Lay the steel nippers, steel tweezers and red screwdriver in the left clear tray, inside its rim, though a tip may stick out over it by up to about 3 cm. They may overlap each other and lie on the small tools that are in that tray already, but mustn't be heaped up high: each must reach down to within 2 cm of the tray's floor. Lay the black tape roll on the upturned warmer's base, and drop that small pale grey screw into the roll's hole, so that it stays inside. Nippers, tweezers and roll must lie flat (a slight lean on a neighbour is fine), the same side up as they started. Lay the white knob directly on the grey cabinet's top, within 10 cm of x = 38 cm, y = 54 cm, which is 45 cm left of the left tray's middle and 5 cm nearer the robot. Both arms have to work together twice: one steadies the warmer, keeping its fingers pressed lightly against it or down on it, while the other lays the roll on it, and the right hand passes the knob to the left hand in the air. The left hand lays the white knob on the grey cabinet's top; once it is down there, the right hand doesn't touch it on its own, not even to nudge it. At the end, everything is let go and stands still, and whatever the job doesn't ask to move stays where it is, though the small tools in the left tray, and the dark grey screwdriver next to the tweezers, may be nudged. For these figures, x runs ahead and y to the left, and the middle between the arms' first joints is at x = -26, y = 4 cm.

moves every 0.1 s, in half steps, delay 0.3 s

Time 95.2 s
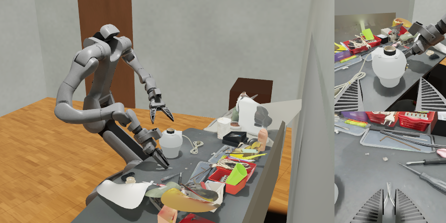C520 R500724638563578492483503402024e369648647 L493687711527546415405500469118e438603849

R501502502501500502476
R502500499500500500476
R500500500500500500486
R500500500500500500486
R498502501500500500486
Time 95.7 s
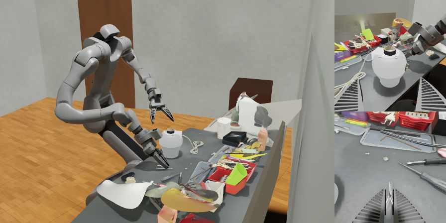C520 R500724638562578492483503401015e369648647 L493687711527546415405500469118e438603849

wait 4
R500478500
R500456500
R525426499497490499490
R548410504496480500490
R584408497490468495490
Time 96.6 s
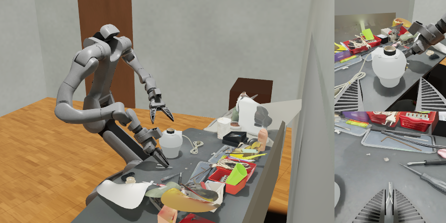C520 R500722639562578492483503401015e370648646 L493687711527546415405500469118e438603849

R607418497486458492490e594458384
R617442510486454492490e599442382
R624452507486456490490
R630464516486456490490
R630470524486458490490
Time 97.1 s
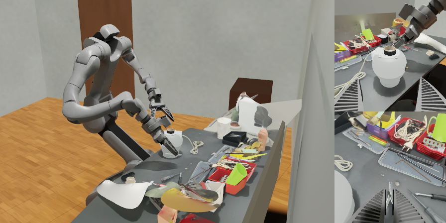C520 R515706644563577506510500401015e386645632 L493687711527546415405500469118e438603849

R632476534487458488490
R632480541487456488490
R629488548490456489490
R630486552490456489490
R626492558490456489490
